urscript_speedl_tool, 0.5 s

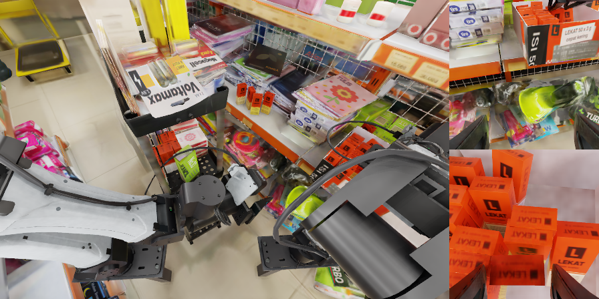R 452 430 302, 40 72 56, 75 9 -66, 47. L 101 416 210, 84 26 47, 49 1 -87, 65. Camera 546, 3 78 62, 100 -3 0

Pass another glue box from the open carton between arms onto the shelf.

speedl(in_tool([-0.010, 0.002, 0.011, 0.01, -0.04, 0.01]), a=5) # right
rq_move(133) # right
speedl(in_tool([0.000, 0.000, 0.000, 0.00, 0.00, 0.00]), a=5) # left
rq_move(83) # left
